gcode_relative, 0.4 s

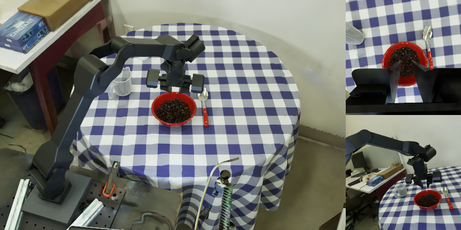R 454 -207 126, 31 9 -95, 16 -99 -4, 24. Camera -320 -432 903, 64 19 -74, 28 -96 -1

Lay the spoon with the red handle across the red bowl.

G91 G1 X-25.0 Y-96.2 Z-14.3 A0.9 B-3.9 C2.6 S28.8
